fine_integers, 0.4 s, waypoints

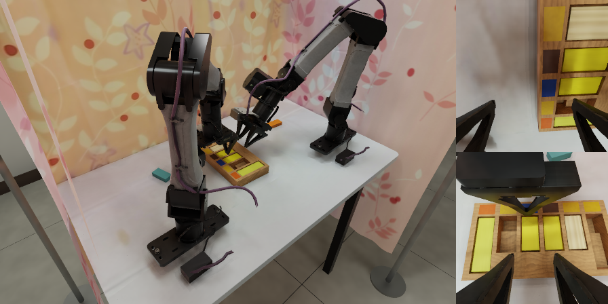R 167 -22 79, 8 66 -75, 99 -11 1, 44. L 170 95 67, -1 -5 -100, -8 -100 5, 90. Camera -397 533 608, 61 -53 -59, -66 -75 0
16652,-2168,7900,-19147,-17136,-7312,4409,17011,9532,6707,30864,-1314,-58,8960

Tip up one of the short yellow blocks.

16368,-1052,6758,-18730,-17102,-7374,4340,16929,9630,6667,30898,-1308,-106,8960
